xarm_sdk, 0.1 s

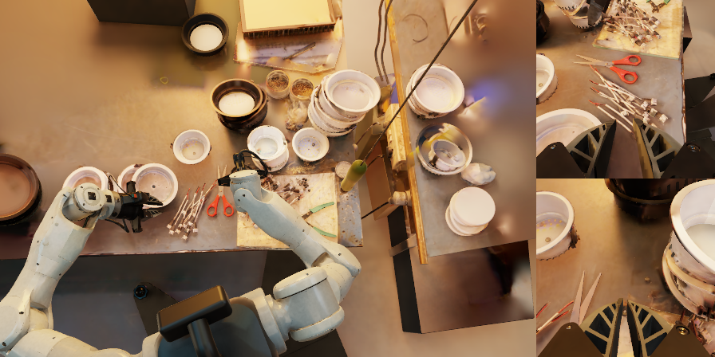R 444 -202 68, 52 -7 -85, -19 -98 -4, 4. L 417 65 128, -11 -60 -79, -98 18 0, 18. Camera 5 -115 1377, 28 -12 -95, -39 -92 0
right.set_servo_cartesian([444.3, -202.5, 67.8, -177.6, -31.4, -12.1])
right.set_gripper_position(41)
left.set_servo_cartesian([417.4, 65.2, 128.3, 179.9, -37.6, -100.2])
left.set_gripper_position(187)

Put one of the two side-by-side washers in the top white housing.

right.set_servo_cartesian([472.4, -177.8, 73.9, -176.4, -31.0, -10.4])
right.set_gripper_position(0)
left.set_servo_cartesian([417.4, 65.0, 128.4, 179.9, -37.6, -100.1])
left.set_gripper_position(193)
